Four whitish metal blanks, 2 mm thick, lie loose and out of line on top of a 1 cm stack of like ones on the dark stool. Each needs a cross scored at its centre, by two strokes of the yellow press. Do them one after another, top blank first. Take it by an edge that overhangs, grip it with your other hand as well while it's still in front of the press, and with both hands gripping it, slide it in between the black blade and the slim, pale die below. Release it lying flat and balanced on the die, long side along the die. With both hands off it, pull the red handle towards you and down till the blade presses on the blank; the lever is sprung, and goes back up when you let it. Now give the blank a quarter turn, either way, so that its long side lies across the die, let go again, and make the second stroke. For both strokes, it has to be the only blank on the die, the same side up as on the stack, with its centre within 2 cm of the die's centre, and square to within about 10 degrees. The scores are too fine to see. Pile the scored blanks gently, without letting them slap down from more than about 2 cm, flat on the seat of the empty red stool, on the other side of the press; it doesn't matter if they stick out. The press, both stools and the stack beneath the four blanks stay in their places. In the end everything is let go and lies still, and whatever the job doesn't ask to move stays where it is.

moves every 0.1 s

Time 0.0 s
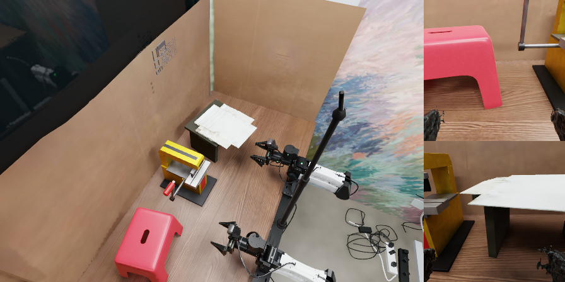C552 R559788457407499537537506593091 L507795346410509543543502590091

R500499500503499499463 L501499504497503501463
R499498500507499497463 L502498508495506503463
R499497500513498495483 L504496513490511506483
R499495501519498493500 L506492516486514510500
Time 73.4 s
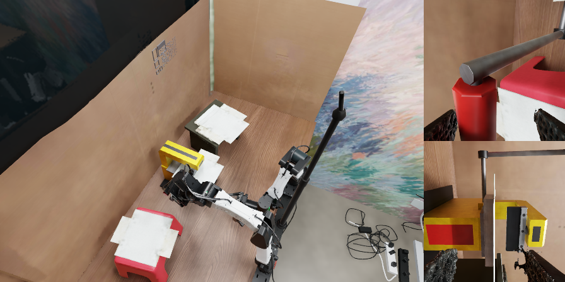C552 R519794388406500534500400500054 L455758377434567535560575471063

L491496511502501503500
L493496510502501503465
L494496509501501503465
L494498509501501502484
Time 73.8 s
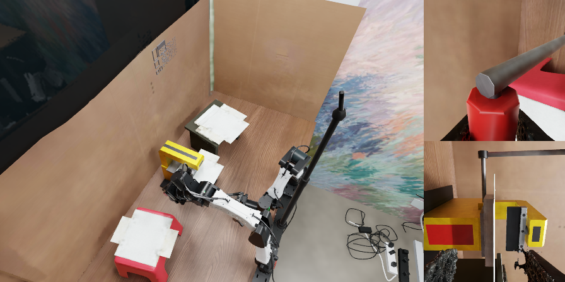C552 R519794388406500534500400500054 L452758378432565535558576472029

L495503509
L494506509
L496504508
L498503507
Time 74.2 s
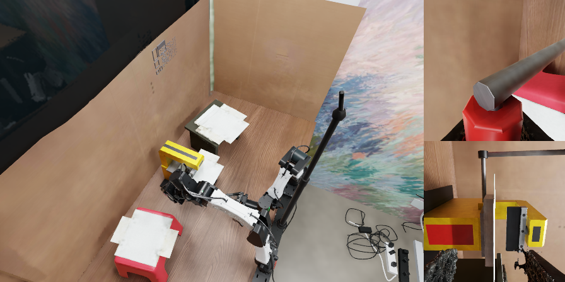C552 R519794388406500534500400500054 L451759379432564535558577472029

L500501506
L500501506
L500501506
L500501506
L500501506
L500500505
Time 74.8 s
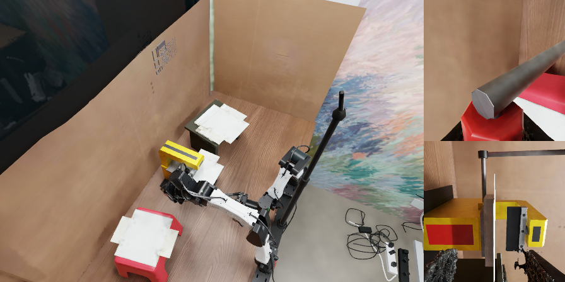C552 R519794388406500534500400500054 L450759380432564535558576472029

L501500504
L501499503
L501498501
L501498501
L501498501
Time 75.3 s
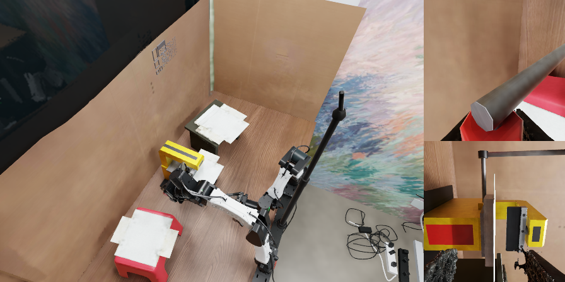C552 R519794388406500534500400500054 L450760381432565535558576471029

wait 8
L506501496
L512503493501500501500
L525508487501500503500
L537511480501500503500
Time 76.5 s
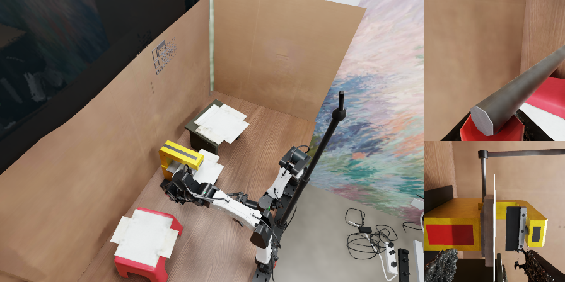C552 R519794388406500534500400500054 L453760380430561537555579473029

L534511481500499502500
L533516482500499502500
L533523482501499503500
L536528481
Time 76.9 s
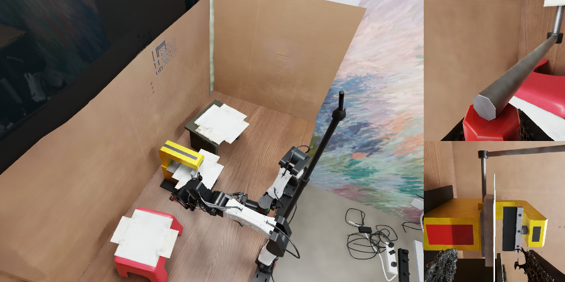C552 R519794388406500534500400500054 L463763374427556539551583476029

L536532481499499501500
L535535482500499502500
L532535483
L530538484499499501500
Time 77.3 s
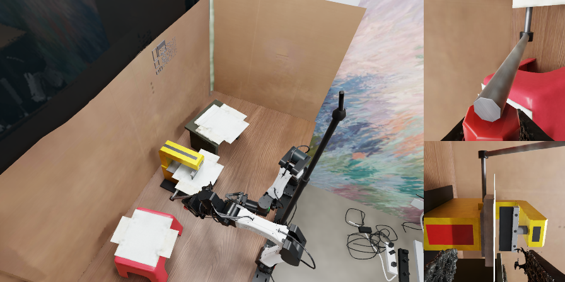C552 R519794388406500534500400500054 L473770370425552540547585477029

L529540485500499502500
L531545483500499502500
L523535487
L520537488499498500500
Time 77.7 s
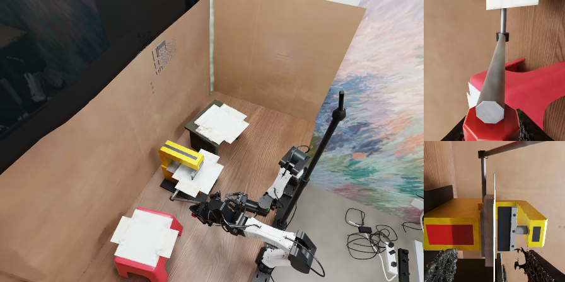C552 R519794388406500534500400500054 L480780366423548542543588479029

L519539488500498502500
L521544487499498501500
L519548488499498500500
L517547489
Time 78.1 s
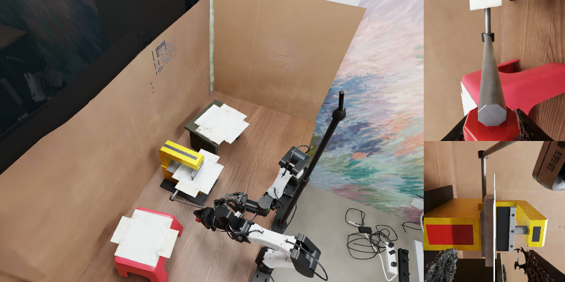C552 R519794388406500534500400500054 L485790364420543543539590482029

L513538490
L512538491497499497500
L510533492
L512539491497498497500
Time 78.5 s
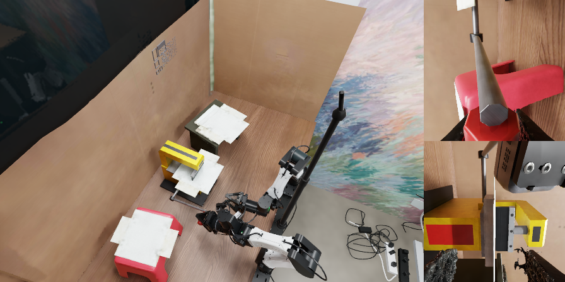C552 R519794388406500534500400500054 L486795363419539544536592484029

L512542491496498495500
L513547490495499493500
L514547490494499491500
L515550490493499490500
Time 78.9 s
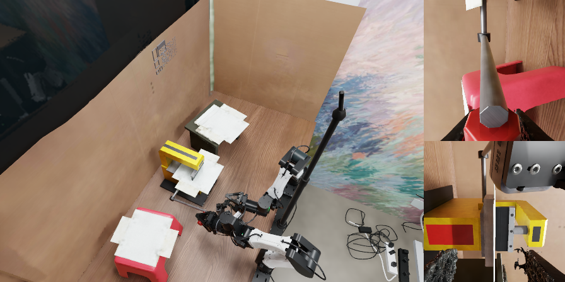C552 R519794388406500534500400500054 L486794364417533545531594487029

L516551489493499489500
L516554489492499489500
L517555489492499488500
L518558488492499487500
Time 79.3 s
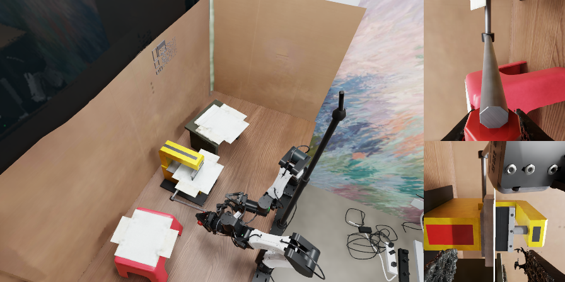C552 R519794388406500534500400500054 L486794364416529545527596489029

L518560488491499487500
L518560488491499486500
L519561488490499485500
L519561488490499484500
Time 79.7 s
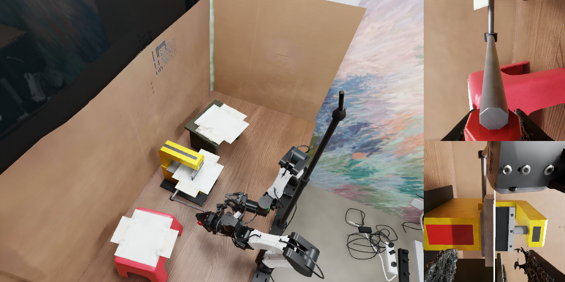C552 R519794388406500534500400500054 L485794364415527545525596490029

L519561488490499484500
L519560488490500484500
L519560488490500484500
L519560488490500484500
L519560488490500484500
L517552489490500484500
L515543490490500484500
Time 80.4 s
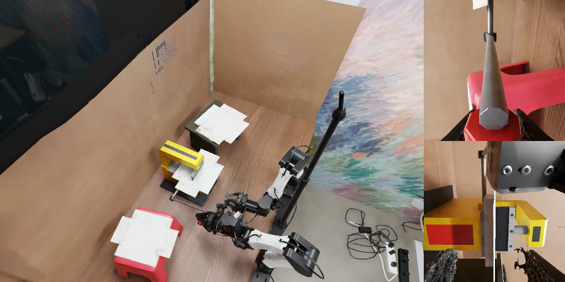C552 R519794388406500534500400500054 L485794364416529545527596489029

L512528491490500484500
L508513493491500486500
L506510495493500489500
L503496497496500493500
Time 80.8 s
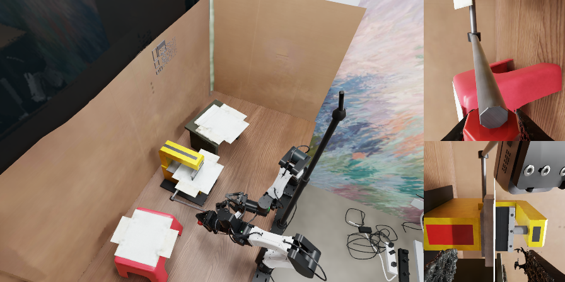C552 R519794388406500534500400500054 L486795363420543542539590481029

L500484499498500496500
R492499502500505500500 L495473502499500497500
R484499504500509500500 L490464504500500499500
R475499505500514501500 L484462507500500498500
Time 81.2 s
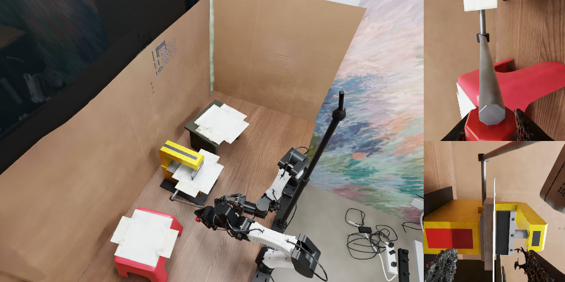C552 R515794387407500536500400500054 L484786365423549541543587478029

R470499508500518501500 L480466508499500496500
R470500510500518500500 L479470507499500496500
R468499509499519500500 L477472507499499496500
R465497507498520502500 L475475508498499496500
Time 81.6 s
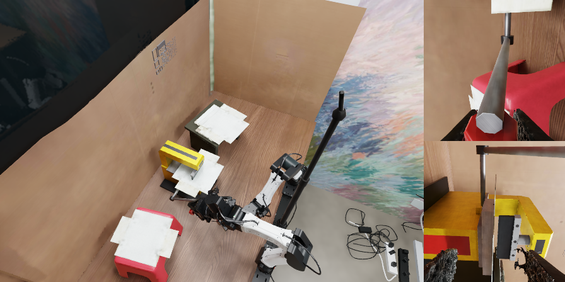C552 R503794386414500551498400498054 L477775369426553540547585476029

R466497506497519503500 L475478507498499497500
R467499507498518502500 L474481507499499497500
R466499507498517502500 L474482507498499496500
R471499507497514504500 L478487505498499496500
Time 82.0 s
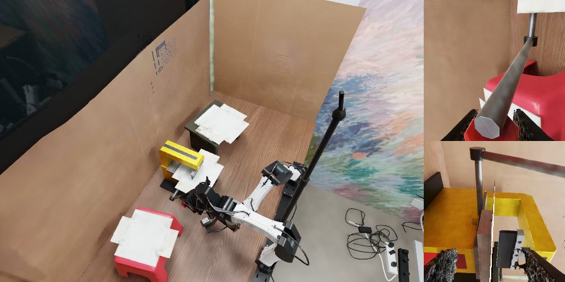C552 R490794386423500564498400498054 L469767374428557539551582474029

R475499514497510504500 L475487507498499497500
R477501520498508502500 L471487509498499496500
R478501522499507501500 L471487508498499496500
R481501521499505502480 L469491509498499496500
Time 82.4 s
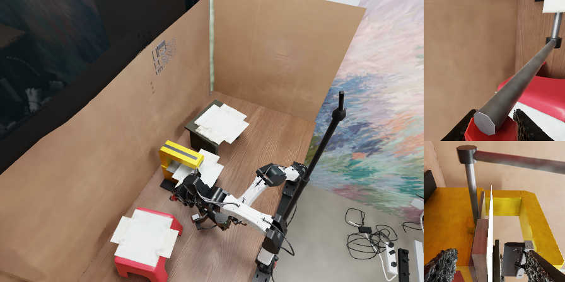C552 R482793390428500569499400500054 L461761378430560538554580473029

R484502519499503501480 L467492510498499496500
R490503512500501500460 L470495508498499497500
R493502506500500500465 L477499504499499497500
R496502502500499500486 L488502499
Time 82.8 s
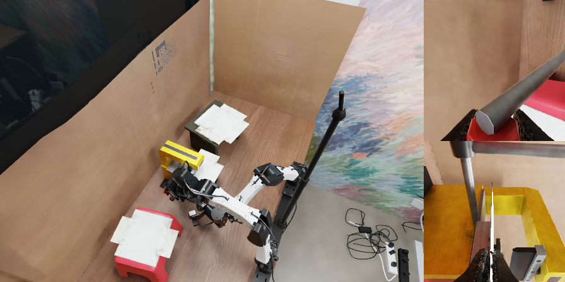C552 R479794394430500572500400500002 L452759383433564537557577471029

R497500501 L492502496
R501500497500494500500 L495501494
R504500494500489500500 L496501494
R511501493501482499499 L496501494
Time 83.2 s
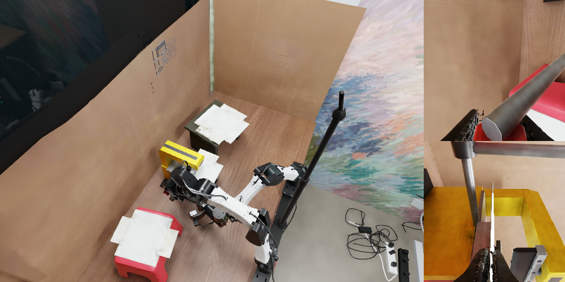C552 R480794394427499569501400500002 L451759383433564537557577471029

R517499493501477499499 L496502494
R523499493501473499499 L497502495
R526499493501472499499 L498502497
R528499493501471499499 L499502499
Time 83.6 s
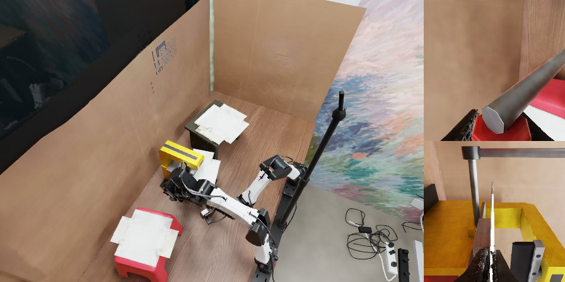C552 R487794394414499552501400500002 L451759382432564536557577472029

R528499494501471499499
R528499496501470499499
R528499498501469499499
R527499499501469499499
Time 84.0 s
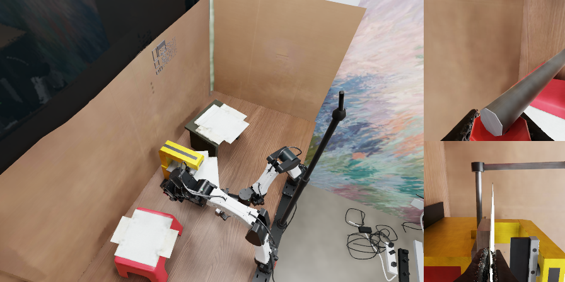C552 R497794395402499522501400500002 L451759382433564536558577471029

R528499500501469500499
R529500501501468500499
R529500502501468500499
R529500503501467500499
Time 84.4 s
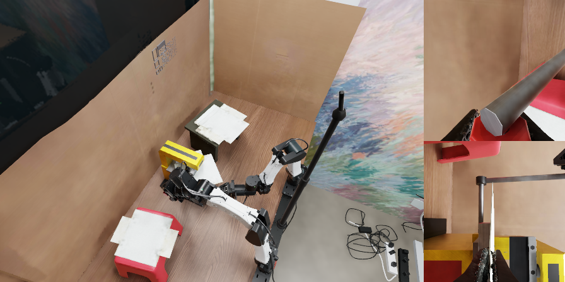C552 R505794399400499494501400500002 L451759382433564536558577471029

R530500503501467500499
R530500505501467499499
R530500506501467499499
R528500508501468500499
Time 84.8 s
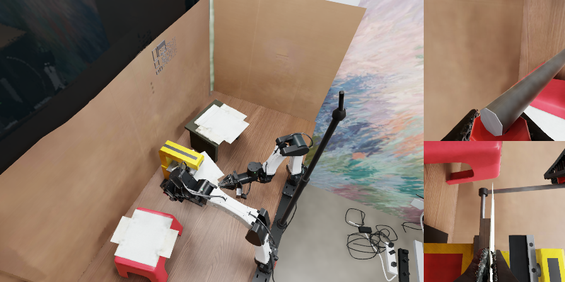C552 R510794405404500471500400500002 L451759382433564536558577471029

R528500508501468500499
R526501509501469500499
R525500508501471500499
R521500501501476500499
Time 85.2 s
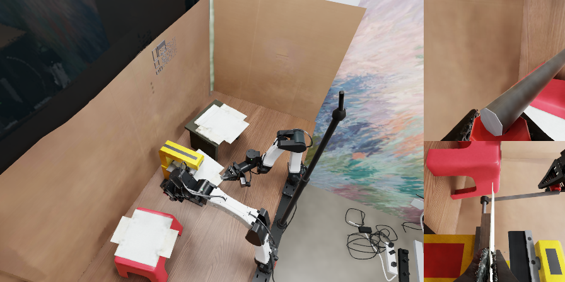C552 R515794415415500448500400500002 L451759382433564536558577471029

R516499499501478500499
R513500500501480500499
R512500500501481501499
R512500498501483501499
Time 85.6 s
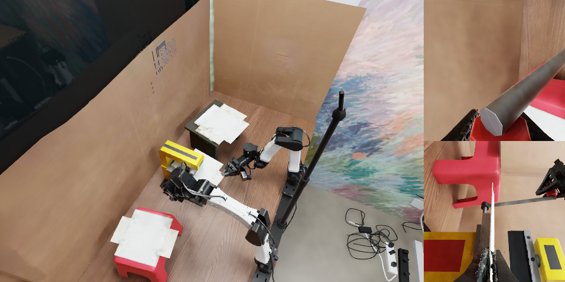C552 R516794419421500439500400500002 L451759382433564536558577471029

R511500494500486500499
R510500494500488500499
R508500496500490500499
R506499499500491500499
